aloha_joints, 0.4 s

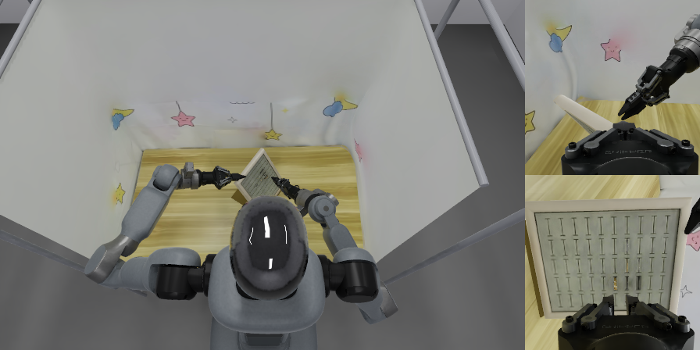R joints -73 65 10 123 -72 16 -46, 453 -35 150, 66 55 -50, 29 43 86, 15. L joints 60 -37 -12 -100 -37 9 58, 436 85 212, 20 -93 -30, -98 -20 -2, 0. Camera -153 9 1331, 47 0 -88, 0 -100 0
[1.039, -0.646, -0.208, -1.745, -0.642, 0.162, 1.012, 0.00, -1.274, 1.140, 0.172, 2.150, -1.261, 0.286, -0.800, 0.15]

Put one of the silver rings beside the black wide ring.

[1.039, -0.643, -0.201, -1.742, -0.639, 0.170, 1.014, 0.00, -1.211, 1.186, 0.120, 2.100, -1.292, 0.285, -0.805, 0.14]
